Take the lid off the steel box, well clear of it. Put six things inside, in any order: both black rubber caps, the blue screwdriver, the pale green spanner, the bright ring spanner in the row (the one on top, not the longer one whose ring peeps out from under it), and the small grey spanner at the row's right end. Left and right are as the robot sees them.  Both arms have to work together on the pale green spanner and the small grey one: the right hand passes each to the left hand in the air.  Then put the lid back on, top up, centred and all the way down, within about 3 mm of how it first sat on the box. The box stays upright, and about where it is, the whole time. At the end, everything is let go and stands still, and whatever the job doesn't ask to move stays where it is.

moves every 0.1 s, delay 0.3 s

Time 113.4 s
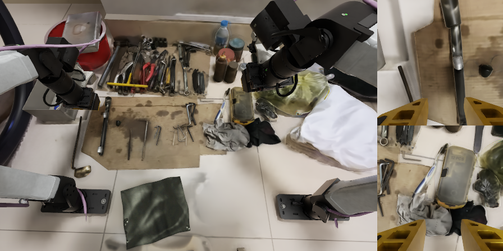C562 R543599334493591541599500516031 L413628335495599514600506496033

L517514497
L514512499
L511510500499499499500
L509510499
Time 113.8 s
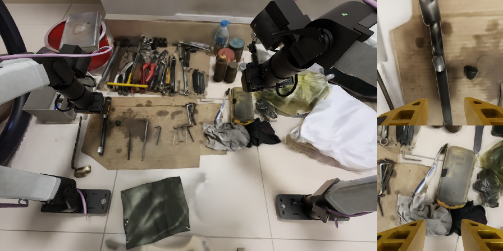C562 R543599334493591541599500516031 L419632333497599515600503496033

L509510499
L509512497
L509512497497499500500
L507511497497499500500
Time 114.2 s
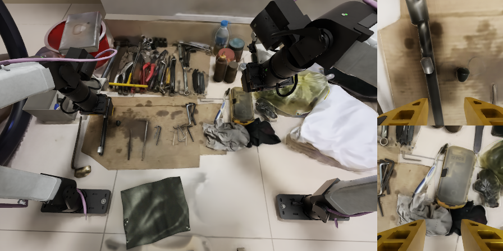C562 R543599334493591541599500516031 L422634333499599516600501497033

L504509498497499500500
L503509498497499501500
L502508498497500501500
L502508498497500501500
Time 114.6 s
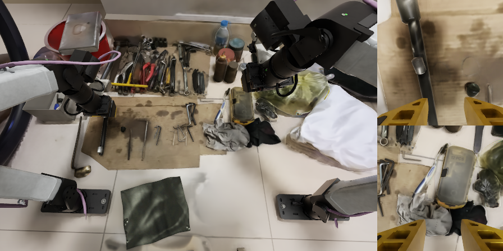C562 R543599334493591541599500516031 L424635333500599516600500497033

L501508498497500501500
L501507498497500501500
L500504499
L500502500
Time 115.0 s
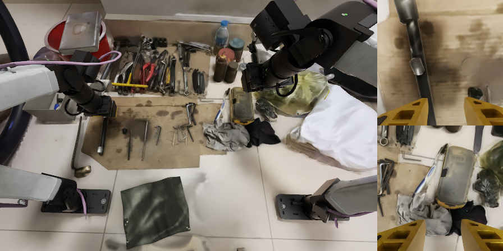C562 R543599334493591541599500516031 L424636333500599515600500497033

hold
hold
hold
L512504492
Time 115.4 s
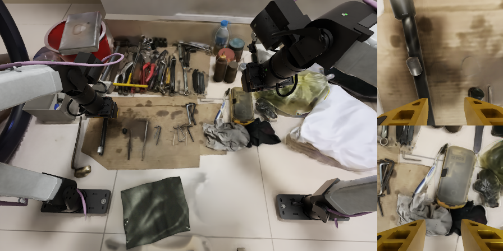C562 R543599334493591541599500516031 L425637332500599513600500497033

L524509485
L525509483
L521510486
L516510492503496500500
L513510494503496501500
L508511498503497501500
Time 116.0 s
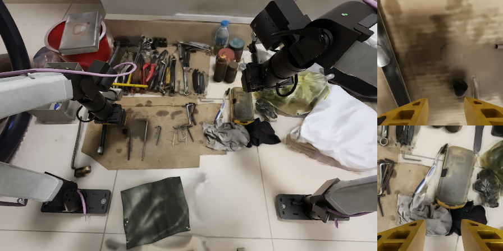C562 R543599334493591541599500516031 L433641326501599510600500494033

L502512503503497501500
L497514504503497501500
L497510503502498501500
L497508504
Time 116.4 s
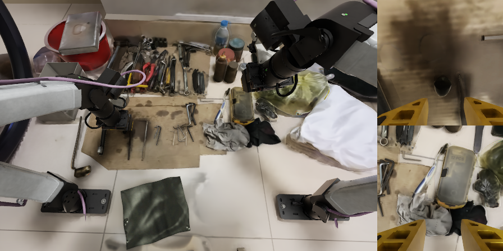C562 R543599334493591541599500516031 L437644324501599511600500495033

L498507505
L497509503
L496510502
L497509502
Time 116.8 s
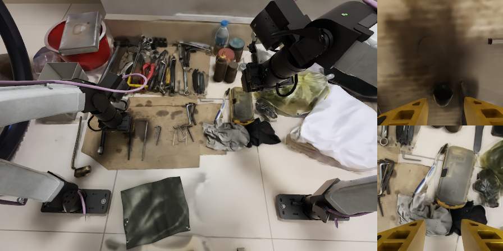C562 R543599334493591541599500516031 L437648324501599512600500497033

L497506502
L497503502
L497501502
L497501502
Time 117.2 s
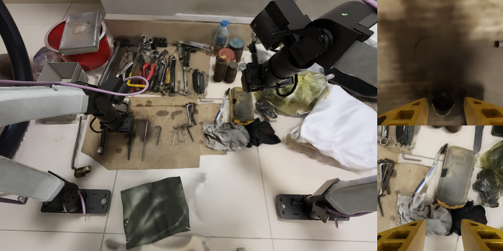C562 R543599334493591541599500516031 L437651324501599512600500497033

L496501501
L496501501
L497501500
hold
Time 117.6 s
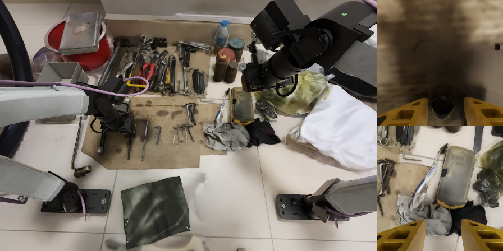C562 R543599334493591541599500516031 L437651325501599513600500497033

hold
hold
hold
L500500500500500500480
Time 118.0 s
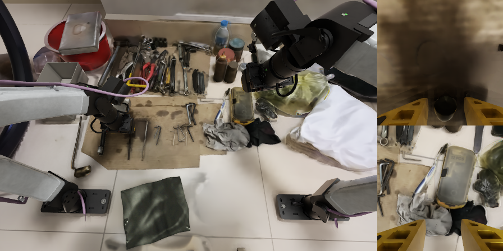C562 R543599334493591541599500516031 L436651325500599514600501497033

L500500500500500500480
L500500500500500500488
hold
hold
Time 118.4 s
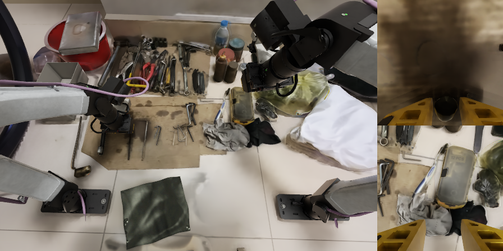C562 R543599334493591541599500516031 L436651325499599514600501497020

hold
L500500500500500500507
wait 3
L500480498
L500460497
L498441499
L496429502
L479436508502500503500
L460449511499500506500
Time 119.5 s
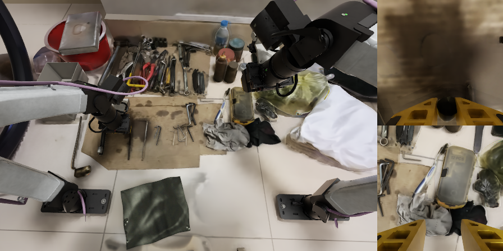C562 R543599334493591541599500516031 L436647324499599512600502497015

L450465513498500508500
L452474513499502508500
L459480514500505508500
L471485512500505506500
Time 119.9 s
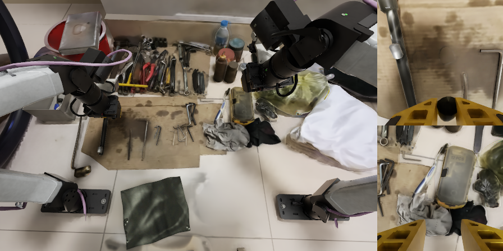C562 R543599334493591541599500516031 L428628331497599517600503502015

L471484516501505506500
L469483518501505506500
L463481522502504506500
L470483518502504505500
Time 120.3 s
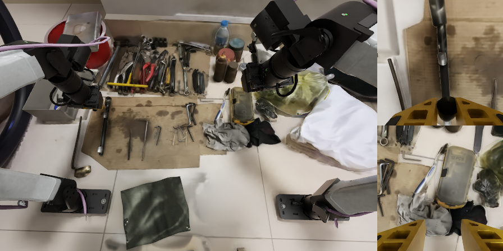C562 R543599334493591541599500516031 L418624334491598516600509502015

L470484518502504505500
L469483519502504505500
L463482523502503506500
L470484519502503505500
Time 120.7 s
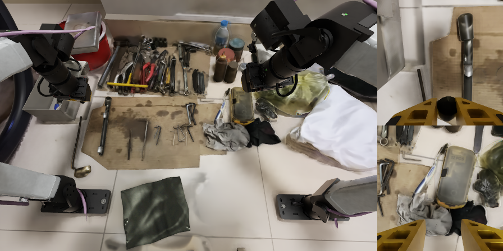C562 R543599334493591541599500516031 L407620340486597517599514501015

L470486518502504504500
L468487519502504504500
L462487523502503504500
L469488520502503503500
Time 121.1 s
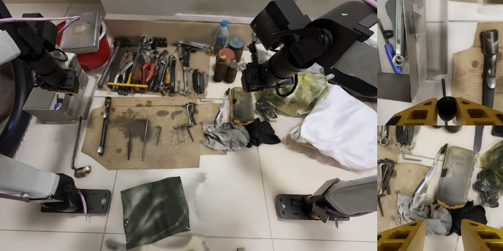C562 R543599334493591541599500516031 L397618346482597519598518501015

L470490520502503503500
L468491521502504502500
L462491524502503502500
L469492520502503502500
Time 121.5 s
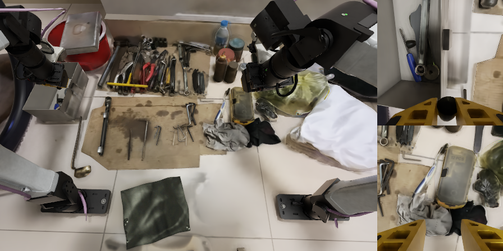C562 R543599334493591541599500516031 L386616352479596519598521502015

L471493520502504501500
L470494521502504501500
L463494525503503501500
L471495519503503500500
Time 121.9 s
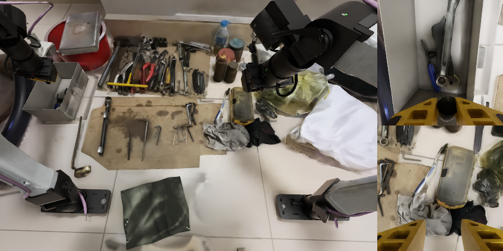C562 R543599334493591541599500516031 L375616357477595519597523502015

L477506516502503500500
L481516516502504500500
L485516517503504500500
L488523516504503500500
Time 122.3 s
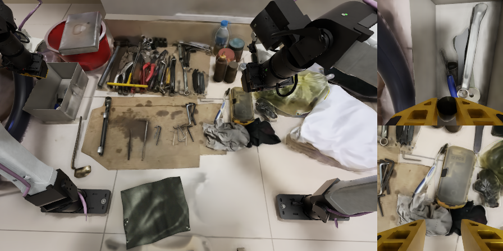C562 R543599334493591541599500516031 L365617362475595518597525502015

L493527513505503500500
L497534510504503499500
L498537509504502499500
L497525511505502499500
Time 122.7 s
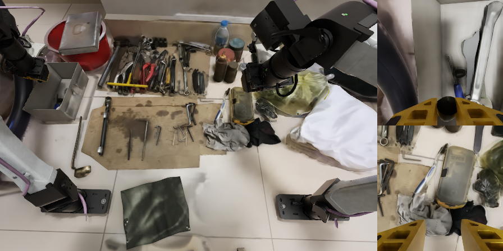C562 R543599334493591541599500516031 L361625365474595518597526501015

L497520510506502499500
L497515509506502500500
L498516507505501499500
L499512506504501499500
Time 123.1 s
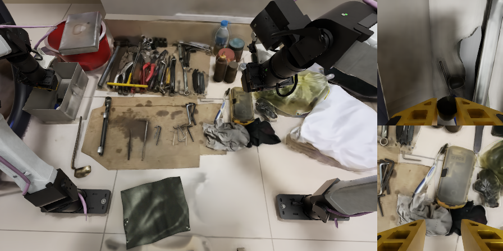C562 R543599334493591541599500516031 L361636364475595517597525500015

L499510507504501499500
L499509506504501499500
L499510505503501499500
L500510504503502499500
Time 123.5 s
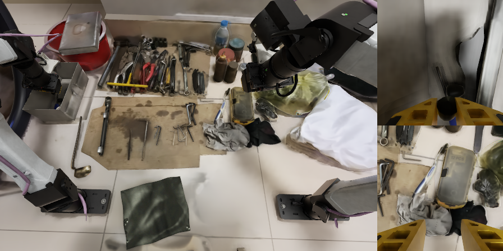C562 R543599334493591541599500516031 L361641364475595519597526500015

L500510505503502499500
L500510504503501499500
L499506505503501499500
L499504506502501499500
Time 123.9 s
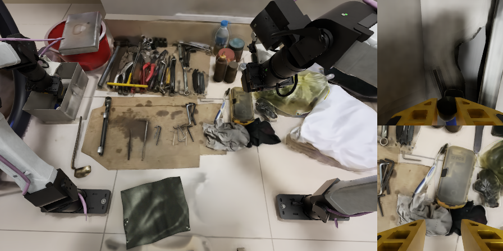C562 R543599334493591541599500516031 L361643364474595519597526500015

L499502506502501499500
L499501505502501498500
L499499505503502499500
L499498506503502499500
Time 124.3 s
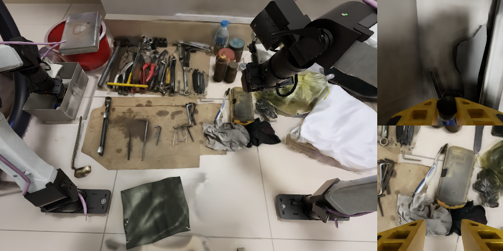C562 R543599334493591541599500516031 L361646364474595519597526500015

L499499505
L500499503
hold
hold
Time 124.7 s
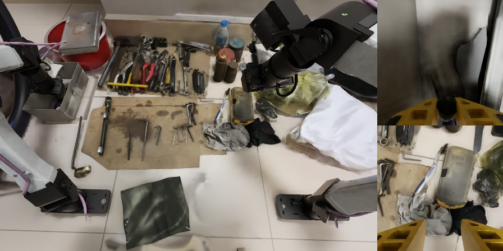C562 R543599334493591541599500516031 L361646365475594521597526500015

hold
hold
hold
L499500500500499500529
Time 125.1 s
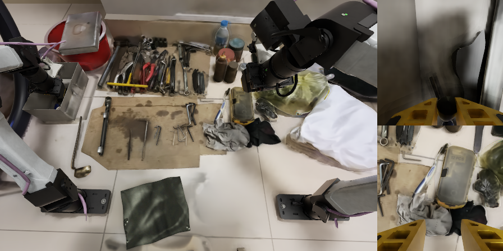C562 R543599334493591541599500516031 L361646365476594522597525499015

L500500500500499500529
L500500500500499500518
hold
hold
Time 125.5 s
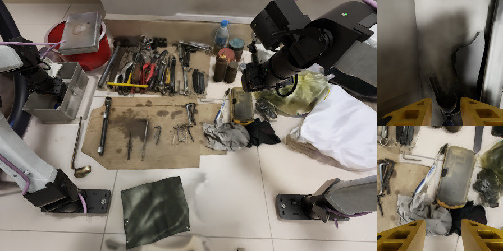C562 R543599334493591541599500516031 L362646365477595522597524499042

hold
hold
hold
L499494499
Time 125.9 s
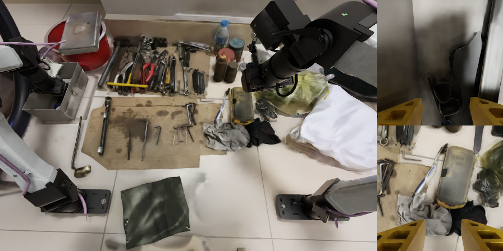C562 R543599334493591541599500516031 L362646365477595523597524499043

L499490498
L500472497
L501455496
L502435496
L503421494
L515420498502501507500
L529428500502501512500
